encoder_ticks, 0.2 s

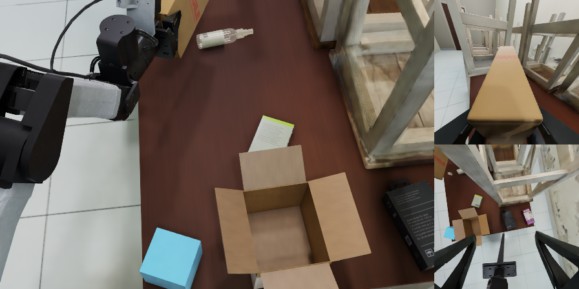R joints -14 78 99 -84 -6 -12, 278 -360 496, 48 0 -88, -1 -100 0, 98. L joints -16 155 101 48 4 -6, 664 117 228, 94 -33 -10, -32 -94 10, 46. Camera 0 -4 850, 51 2 -86, 1 -100 -1
1893,2932,3179,1094,1979,1915,98,1870,3806,3192,2596,2096,1984,46

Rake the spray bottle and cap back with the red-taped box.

1893,2932,3179,1094,1979,1915,98,1865,3825,3214,2571,2086,1990,0
